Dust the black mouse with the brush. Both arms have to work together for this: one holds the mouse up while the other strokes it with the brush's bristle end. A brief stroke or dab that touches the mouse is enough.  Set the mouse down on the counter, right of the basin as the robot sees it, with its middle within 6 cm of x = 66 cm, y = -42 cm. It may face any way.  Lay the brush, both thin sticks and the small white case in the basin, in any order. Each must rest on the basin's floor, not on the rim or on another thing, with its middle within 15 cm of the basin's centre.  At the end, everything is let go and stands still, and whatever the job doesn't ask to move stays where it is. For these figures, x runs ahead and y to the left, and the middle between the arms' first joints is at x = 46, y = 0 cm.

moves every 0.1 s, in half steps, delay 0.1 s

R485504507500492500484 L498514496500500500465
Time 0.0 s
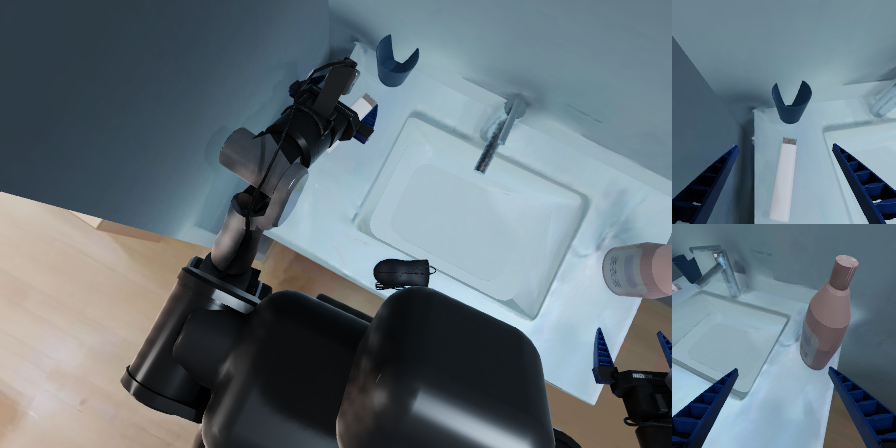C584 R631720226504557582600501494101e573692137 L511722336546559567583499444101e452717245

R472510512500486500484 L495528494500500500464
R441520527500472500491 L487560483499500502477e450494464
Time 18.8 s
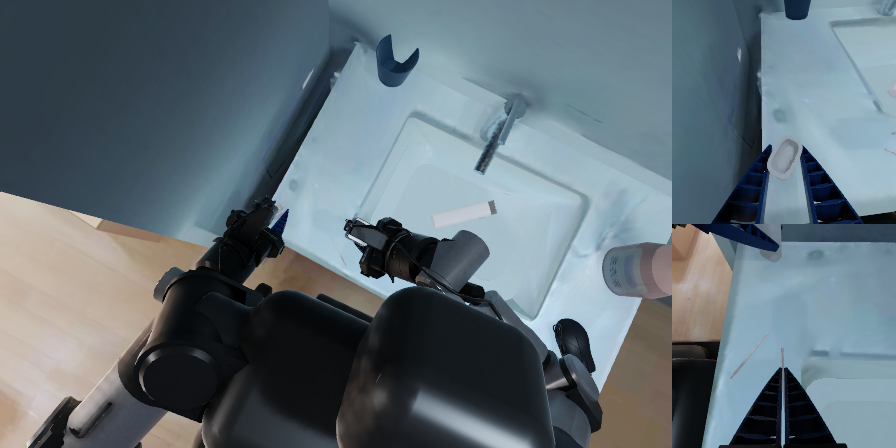C584 R515762270448582524542501591002e592708203 L475757288543560568584500446029e416680192

R576462507502508504498 L579458537500520500490
R611480513503512502498 L610466532503524500490
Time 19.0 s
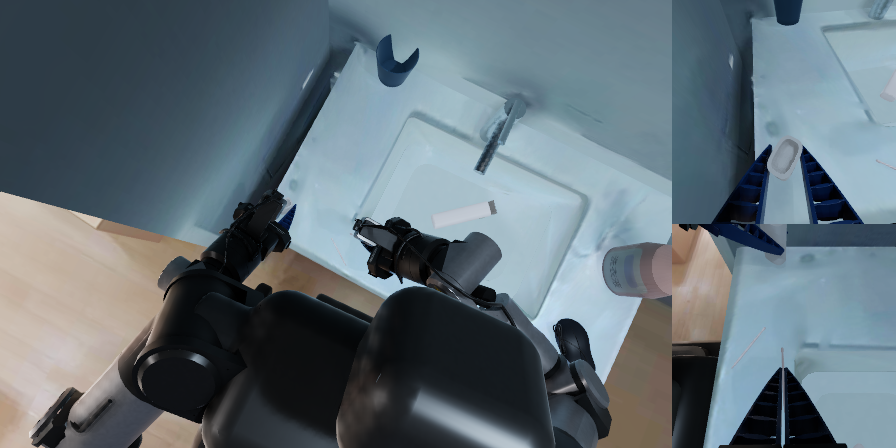C584 R520759270447581525544501590002e596706201 L481754291547560565581500441029e416683196

R623494510505512503498 L630486517502526501490e548590547
R636512506502514504498 L641496510501524498490e567594548
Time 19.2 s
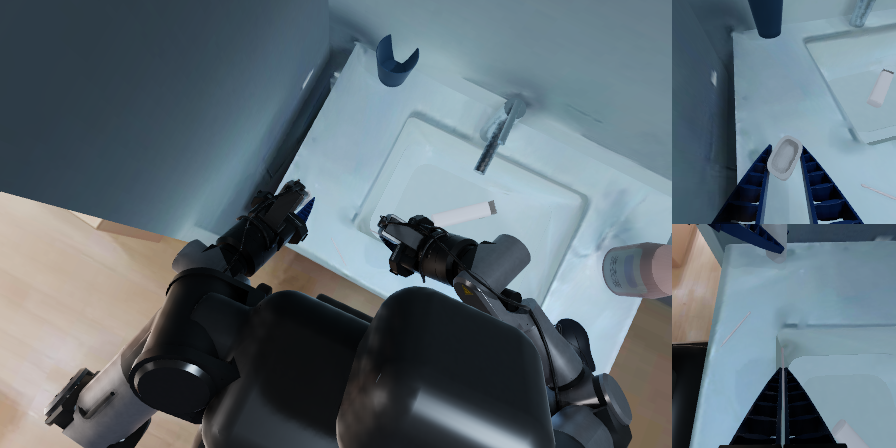C584 R531757272446579528547500588002e602702196 L492752293551561560575501434028e418691201

R634520505502514504498 L639496511500524497490
R631536503500512500498 L636510509498526499490
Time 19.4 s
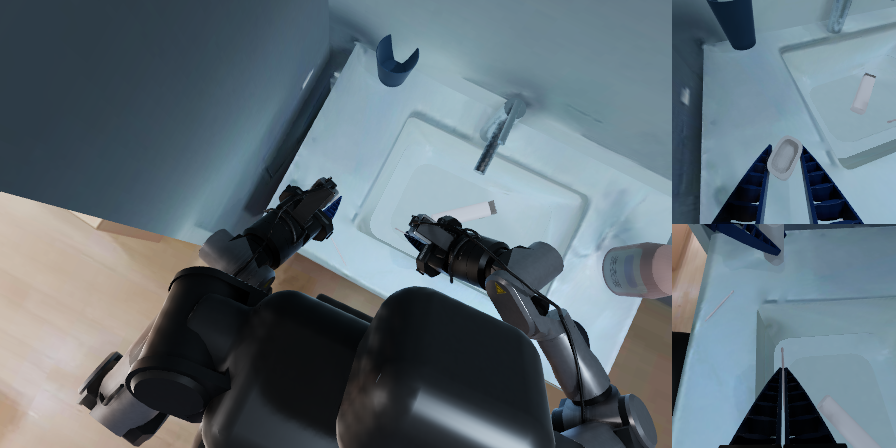C584 R544758272446578532550500587002e608698191 L506752294557561555570501428028e425700206

R628548500498510499498 L637514512501526498490
R617564498496508495498e502498484 L633530514500522500490
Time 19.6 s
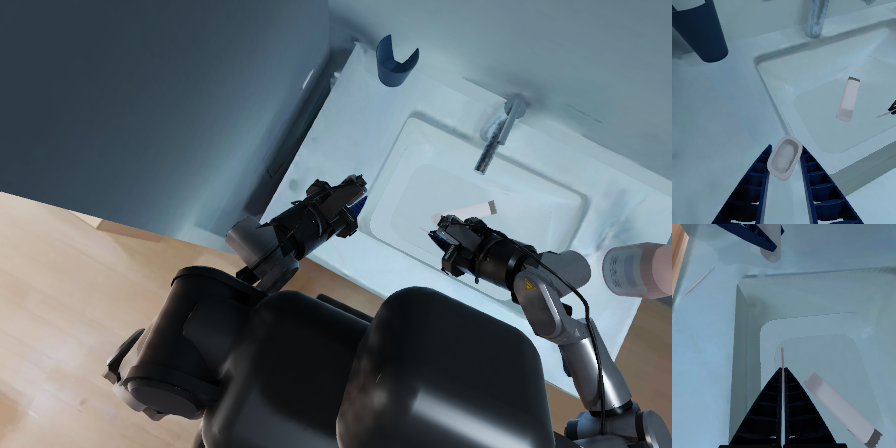C584 R557761273447578534553500585002e611695187 L519753295561561550563500422028e431707214

R613574497495508494498e492508497 L629540516500518500490
R595580494493506495498 L622554518500514500490
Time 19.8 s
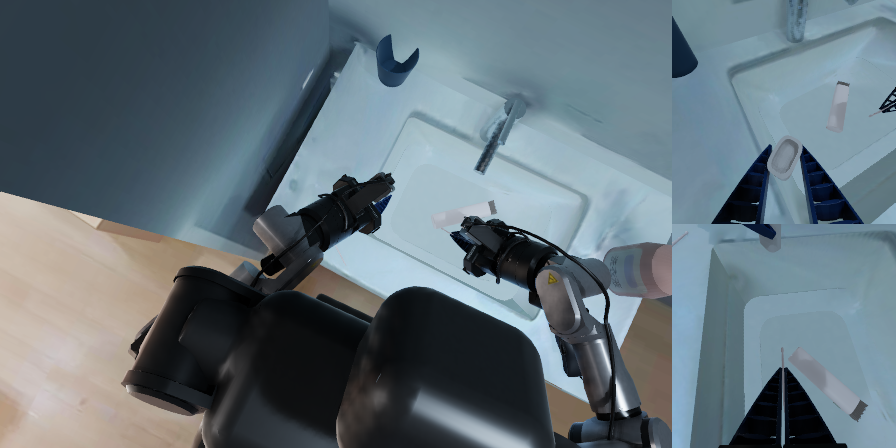C584 R569768273449579534554499584002e611695186 L532757296565562545557500418028e439713222

R595582494495506494498 L616562519501512498490
R577570499496504495498 L608570521500512500490e569516579
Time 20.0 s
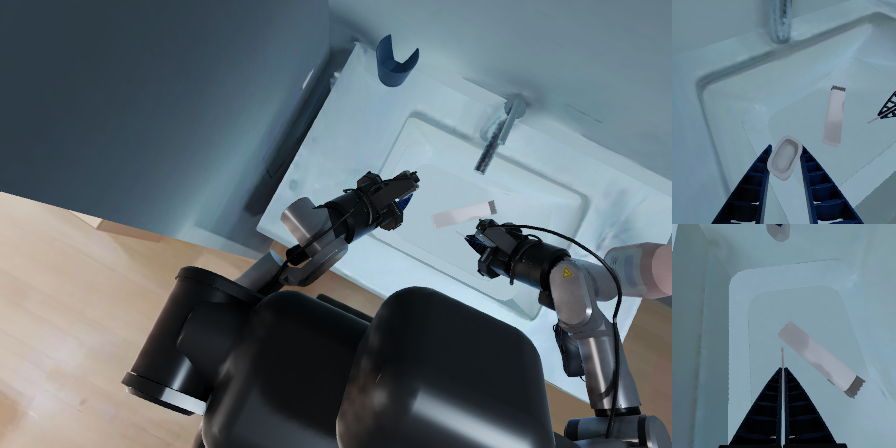C584 R577775272451581533555500583002e610695187 L541762298566562543554500416028e446716226

R566562500495504497498 L604572520502512501490e566508587
R533550506 L591564521503512502490
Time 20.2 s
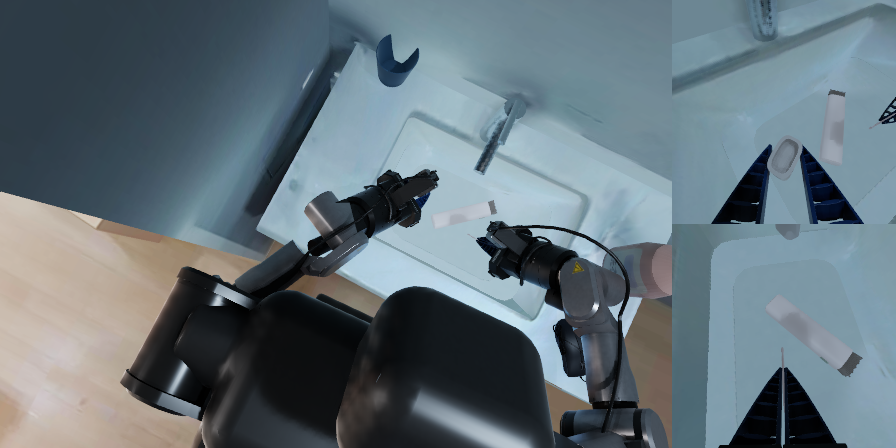C584 R587784271453582532556500583002e609697190 L554772301568562539551499414028e455718236

R506540509 L578554514502510501490
R491528509 L552544510
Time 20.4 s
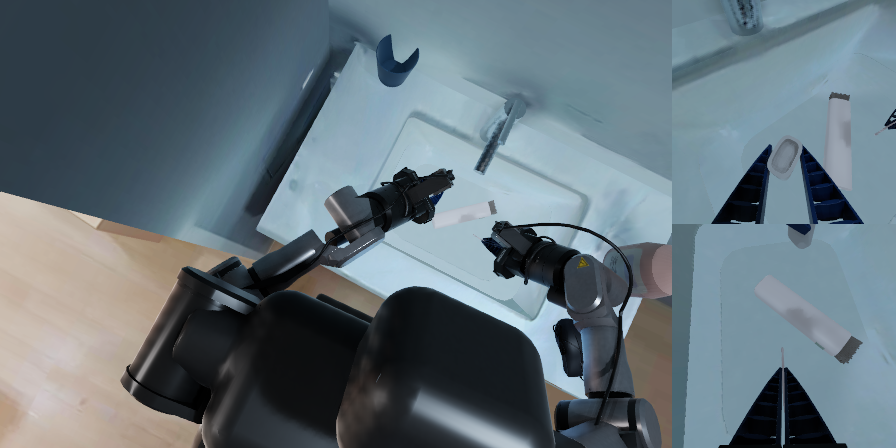C584 R590789272454583532557500582002e607698193 L563778303569562537547500412028e461718242

R495520504 L531538505
R496510502502500501514 L513528502e511494525
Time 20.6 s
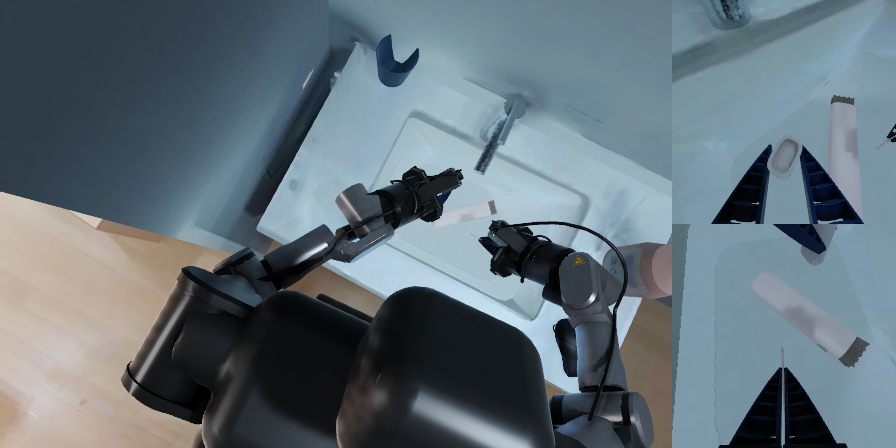C584 R589792272454583532557500582002e606699195 L567783304570562537546501411028e466717246

R497502500502500501513 L508518499e503496524
R500500500500502500509 L503510500502502501520
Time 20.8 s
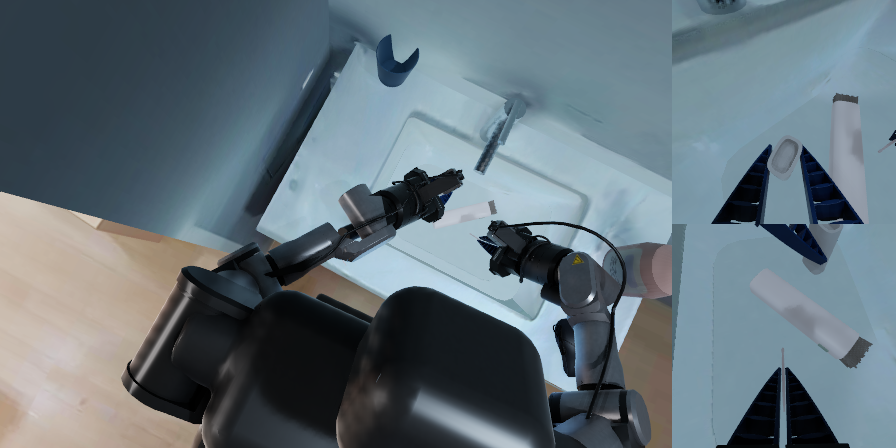C584 R589792272454583532557500582009e605700195 L568786304570562537547500412028e467717248

L501502498500502500520
L503498500500502500517
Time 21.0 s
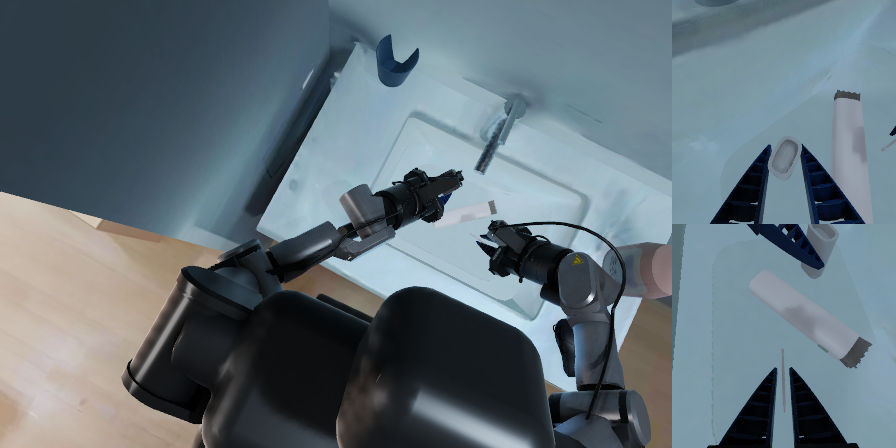C584 R589792273454582532557500582014e605700195 L568787304570562536546500411037e467716249

hold
hold
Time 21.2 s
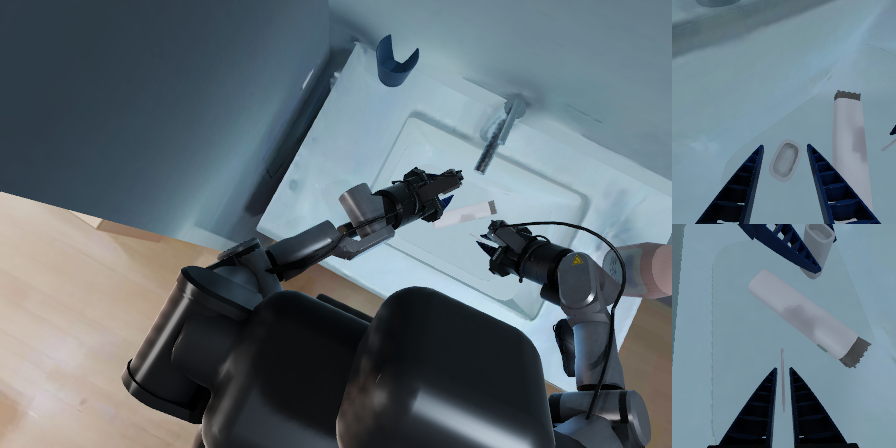C584 R589792273454582533558500582014e605700195 L568786304570562536546500411047e467716250

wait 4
R500484500 L493486495501498498500
R501468498502498501500 L484472491
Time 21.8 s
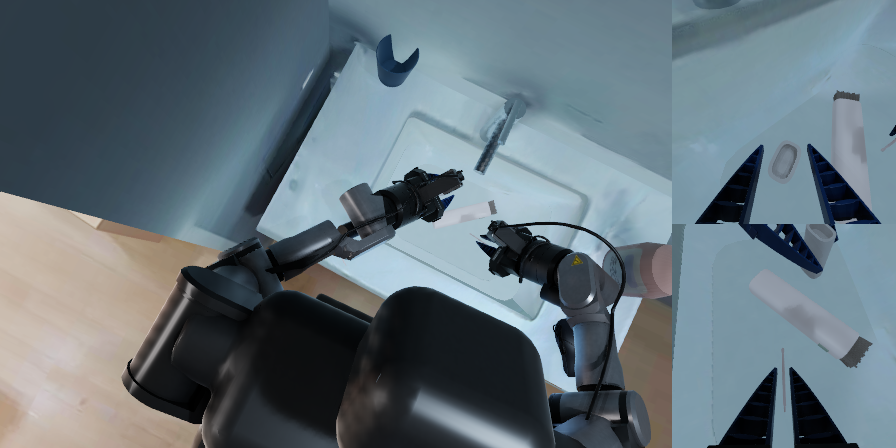C584 R589792272454583533558500582014e606699195 L568786304570562536546500411047e466717249

R488438496502496501509 L461450489501494498500
R475416494500496503509 L441432490501492498500
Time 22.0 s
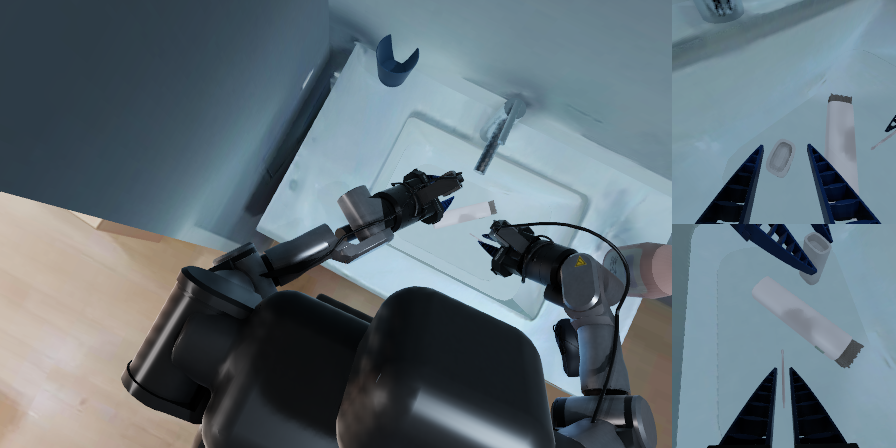C584 R589789272454582533557500582014e607699194 L568783302570561536546500411047e465717248

R445406498503492502506 L419420493502490497500
R424408497503492502500 L404420497502488497500
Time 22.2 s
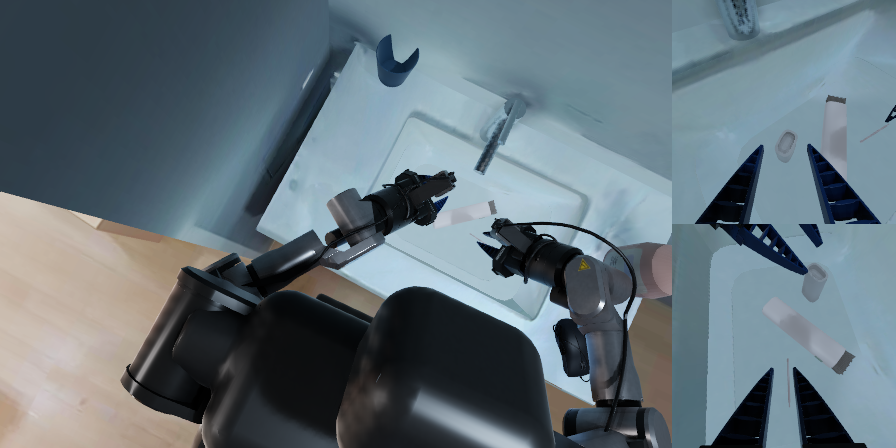C584 R585778272452582532557500582022e611695189 L560774301570560539549500413047e456718242

R405412496505492503500 L398422506502488497500
R401418493502492504500 L397422513504488498500
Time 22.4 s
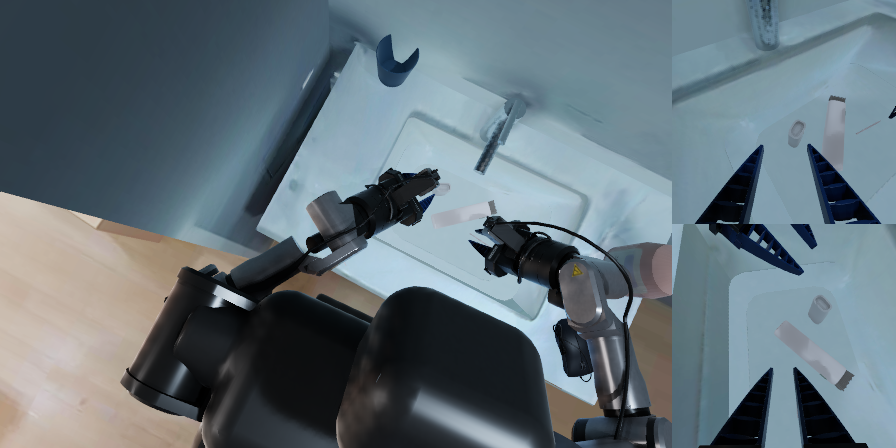C584 R577769272451581533555500583023e613693187 L550766301569559542552500415047e448717237

R389436487499496502500e488514499 L402422531504484498533
R382448487497502498500e476528510 L407422544502480497533
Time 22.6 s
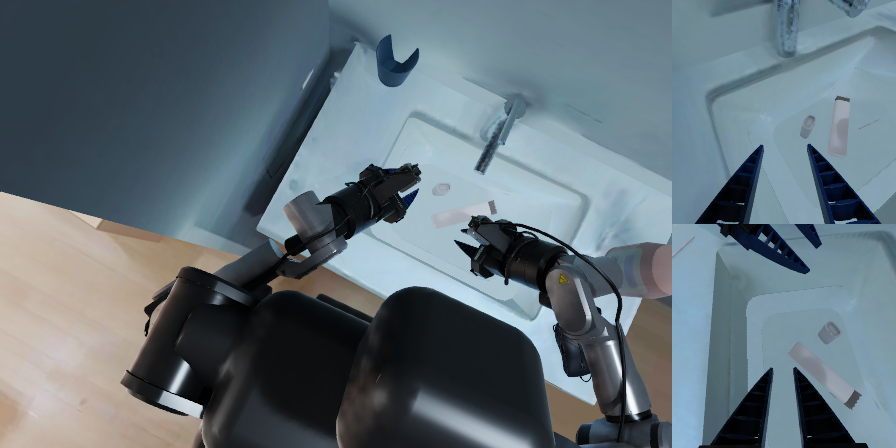C584 R569762272449580532554501584023e613692186 L543759302568558545555501416047e441715235

R369468480492506497500 L415424567503474495521
R368484475489508495500 L425428581505470496505
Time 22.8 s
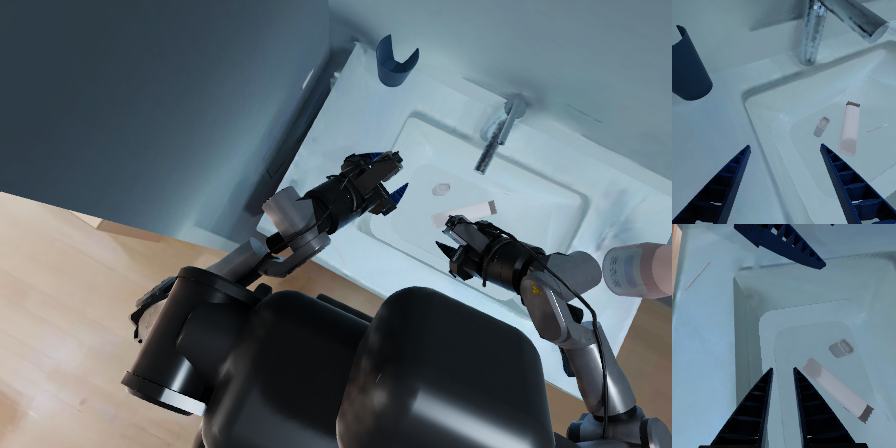C584 R555757270452582531557502582023e610696187 L531750308564557552563500422077e435713233

R364494474489508495500 L436434587505470496500e516506502
R364498474489510495500 L443436587505472496500e524510515
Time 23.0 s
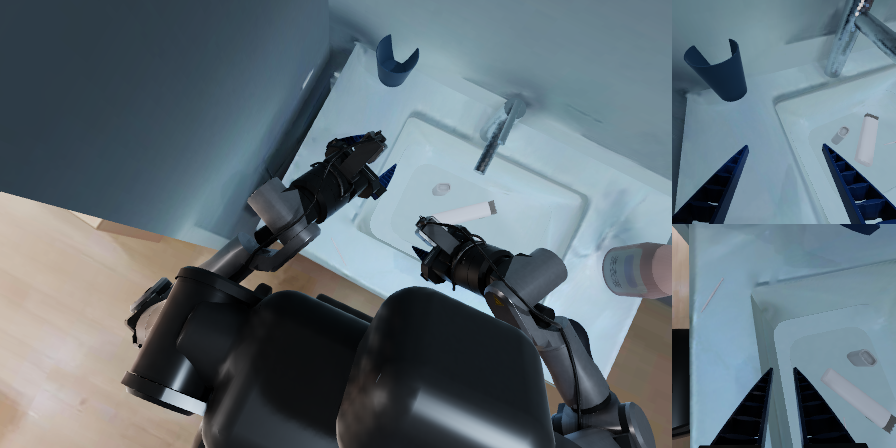C584 R543756267456585530561504579023e604701190 L524743316559555559571500429079e435713233

R369500473490510497500 L454446575504478498500
R375498472490508497500e430530560 L463454562504482498500
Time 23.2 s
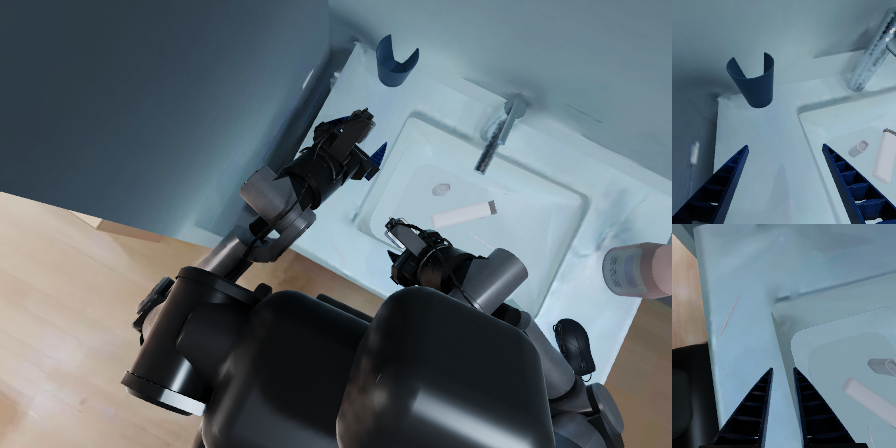C584 R530757265460587528565506575023e596706195 L518737324553554565577500436079e437714235

R399500477491506496500e449516562 L475468541502488497500
R418500483495502494500 L483478527501492498500
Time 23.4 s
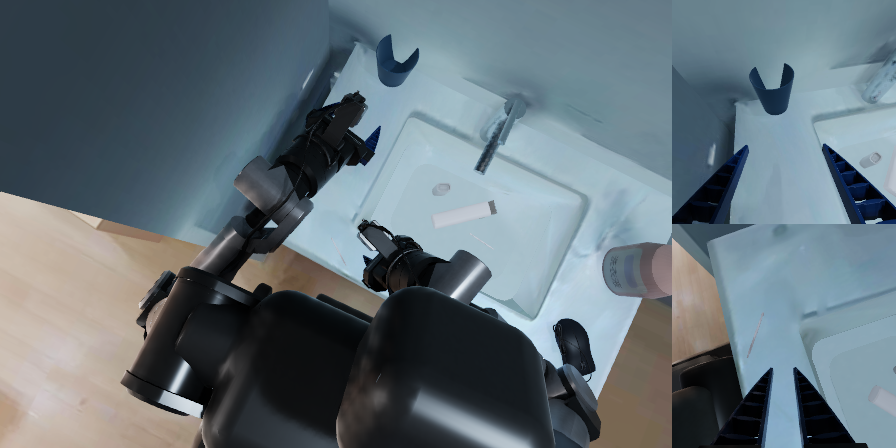C584 R519757262462589526569508572023e589709200 L515733330550553568580500440079e438714237

R447502489 L491490513
R460502491497500500500e489494536 L498494506
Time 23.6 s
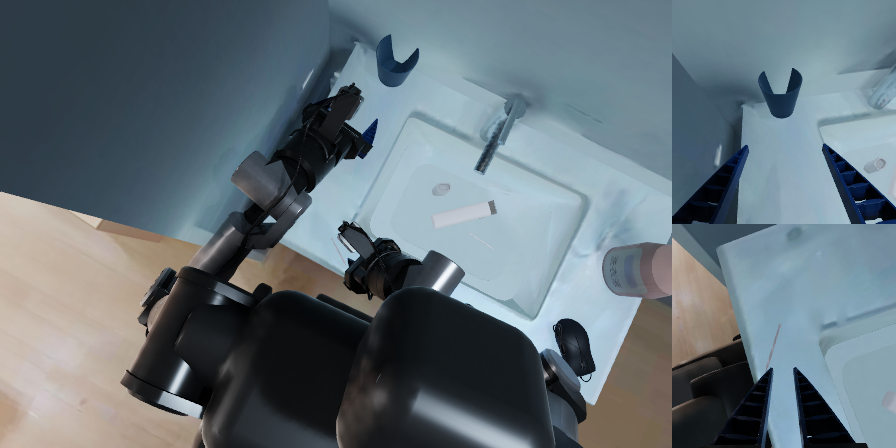C584 R511757261464590525570508571023e585711205 L514732332549553569582500442079e439714238

R483502496e506490529
hold
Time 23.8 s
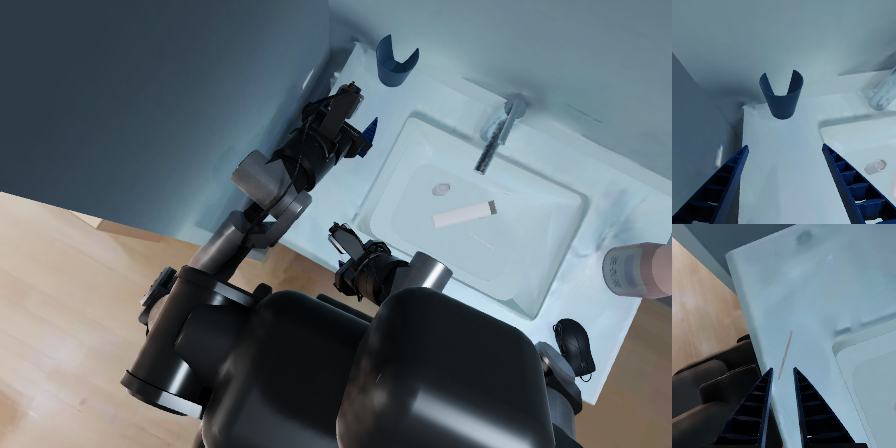C584 R508757260463590525571509570023e583710207 L514731332549553569582500442079e439714239

hold
hold
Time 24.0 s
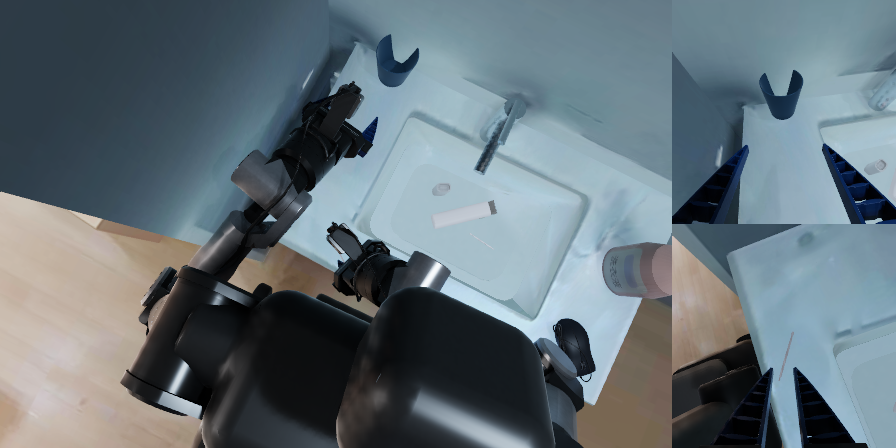C584 R508757260464590525570509571023e584710208 L514731332549553569582500442079e439714239

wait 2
R497512505
R492522511498500499500
R488524513e504486532
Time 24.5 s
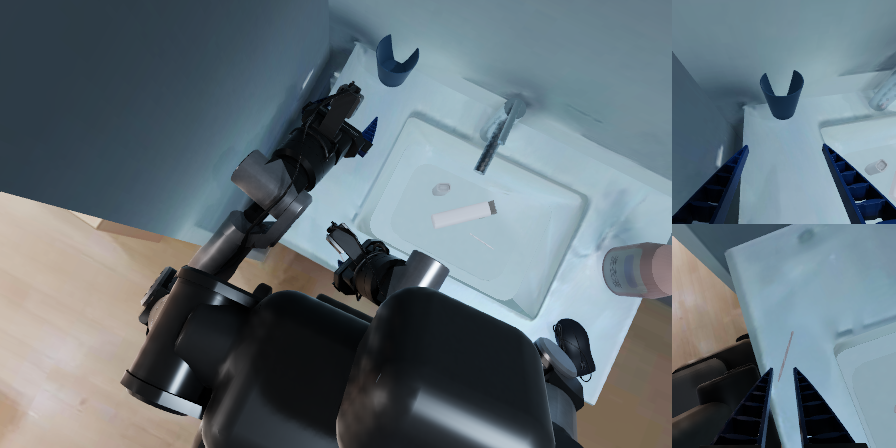C584 R508758260464590524570509571023e584710208 L514731332549553569582500442079e439714239

R487522515e509482539
R496516512
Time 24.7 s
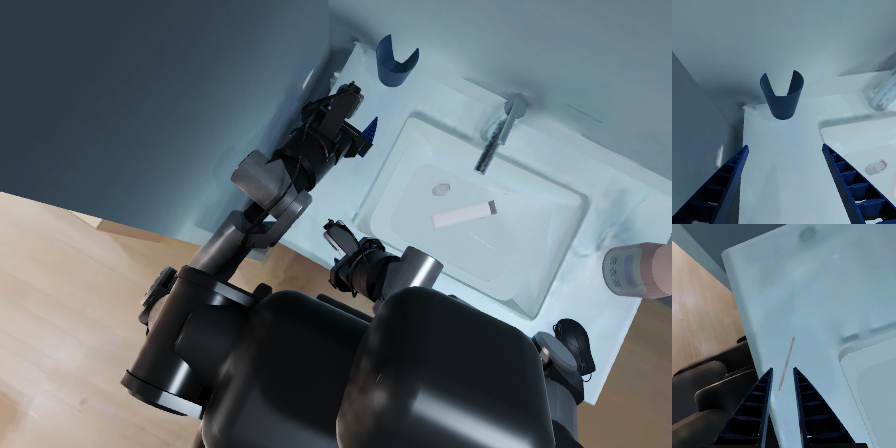C584 R506761262464590524570510570023e584709211 L514731332549553569582500442079e439714239

R497510505
R496506502e508486523
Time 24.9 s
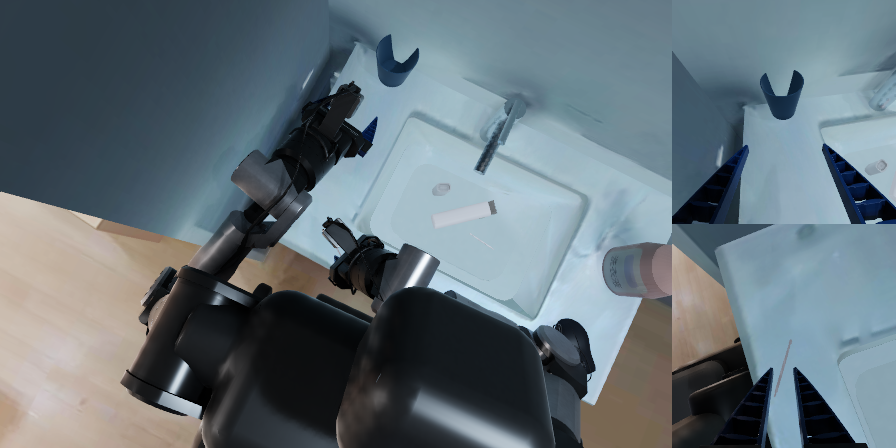C584 R506763263464590524570509571023e585708214 L514731332549553569582500443079e439714239

R496506502e511482530
R501508506
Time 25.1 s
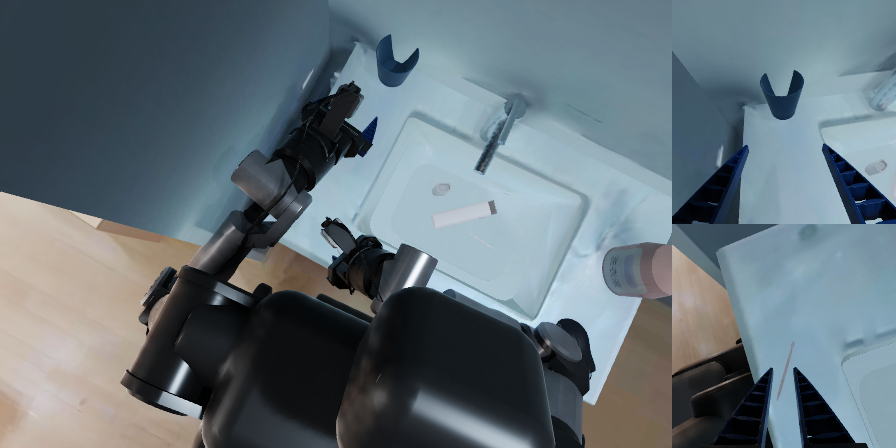C584 R505763263464590524570510570023e586707215 L514731332549553569582500443079e439714239

R500510503
R503508500
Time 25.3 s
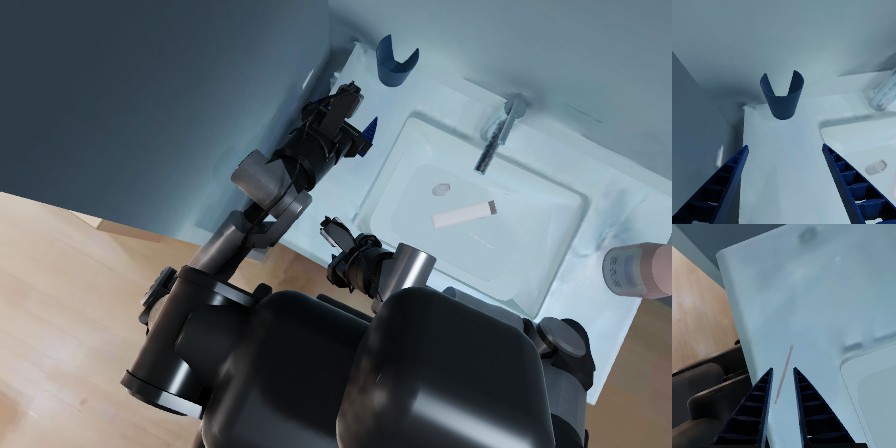C584 R505763264463590525570509571023e586706217 L514731332549553569582500443079e439714239

R505508496e503492512
R505508496e503492512
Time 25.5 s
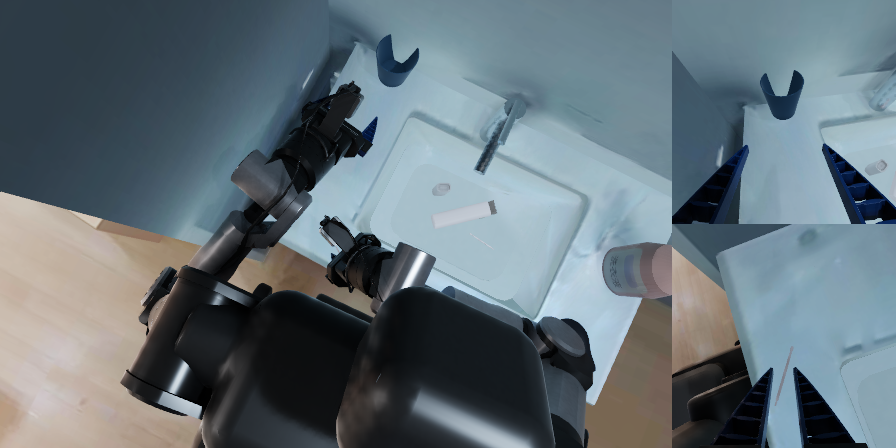C584 R504763264463590525570509571023e586705217 L514731332549553569582500443079e439714239

R505508496
R505508496
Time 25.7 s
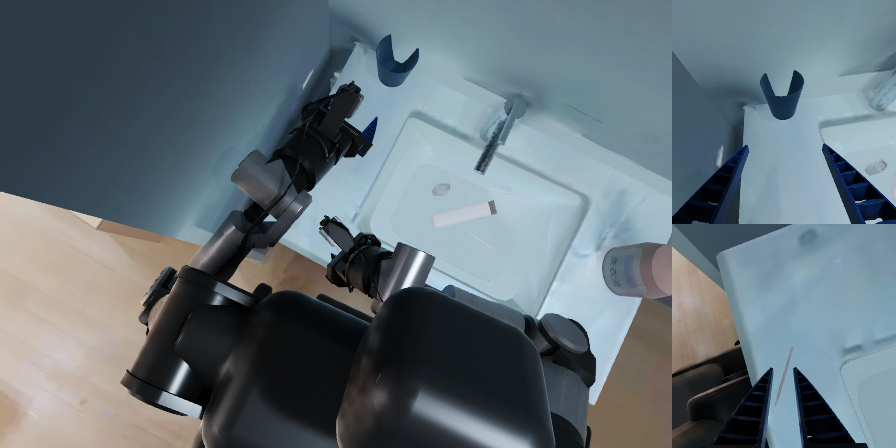C584 R504763264463590525570509571023e587704218 L514731332549553569582500443079e439714239

R505508496
R505508496
R505508496
R505510496498500496477
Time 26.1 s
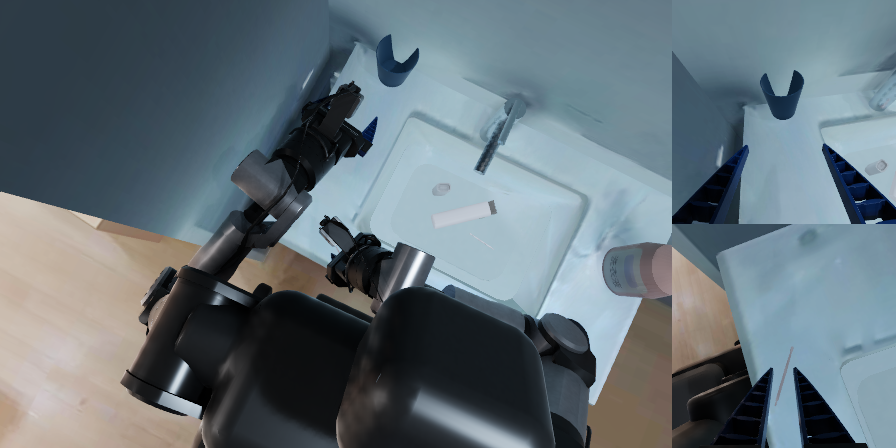C584 R504763264463590525570509571023e587704218 L514731332549553569582500443079e439714239

R505510496498500496477
R503508492497500498489
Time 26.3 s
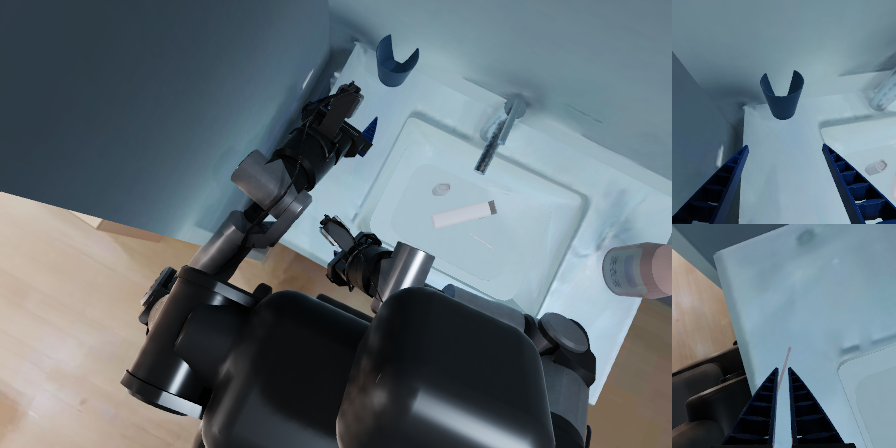C584 R505763264464590525570508571007e587704219 L514731332549553569582500443079e439714239

R501508491e504494508
R503508492e504494508
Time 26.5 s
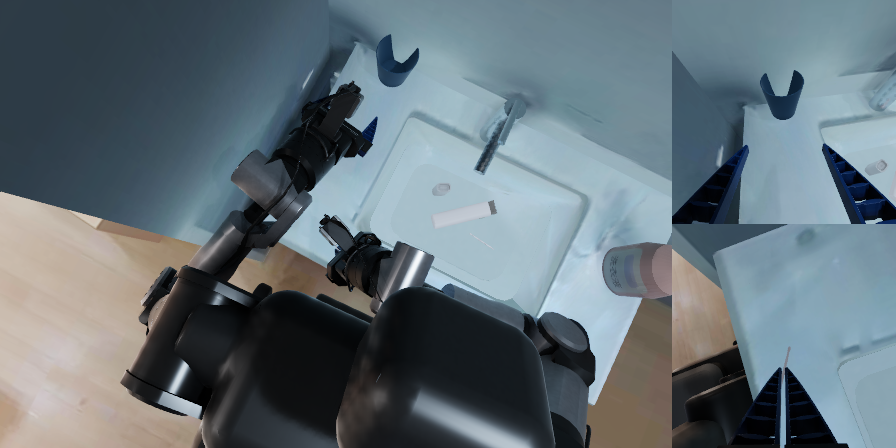C584 R505763264464590525570508571004e587704219 L514731332549553569582500443079e439714239

R503508492
R505508493
